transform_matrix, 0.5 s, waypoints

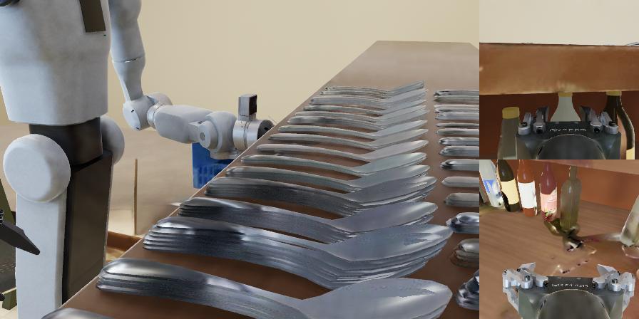R 296 -478 188, 76 27 -59, 34 -94 2, 102. L 623 56 241, 98 -17 7, -17 -99 0, 53. Camera 698 -879 494, -29 91 -31, 95 31 0
right matrix: 0.550 0.341 0.763 0.296 0.212 -0.940 0.267 -0.478 0.808 0.015 -0.589 0.188; gripper: 0.102
left matrix: -0.072 -0.168 0.983 0.623 0.011 -0.986 -0.167 0.056 0.997 -0.001 0.073 0.241; gripper: 0.053

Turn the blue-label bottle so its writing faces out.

left matrix: -0.066 0.348 0.935 0.662 -0.027 -0.937 0.347 0.040 0.997 -0.002 0.071 0.243; gripper: 0.052
